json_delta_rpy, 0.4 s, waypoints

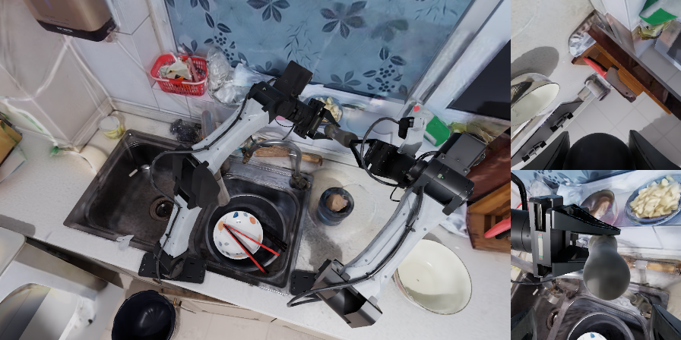R 249 -240 553, 76 49 -43, 24 -82 -52, 69. L 352 -186 480, 0 -87 -50, 64 -38 67, 36. Camera -155 -16 1065, 52 3 -85, 11 -99 3

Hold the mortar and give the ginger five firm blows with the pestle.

{"right": {"position": {"x": 17.8, "y": 4.3, "z": -11.9}, "rotation": {"roll": -0.6, "pitch": 0.3, "yaw": 0.3}, "grip": 0.72}, "left": {"position": {"x": 0.0, "y": 0.0, "z": 0.1}, "rotation": {"roll": -0.7, "pitch": -0.5, "yaw": 0.2}, "grip": 0.00}}
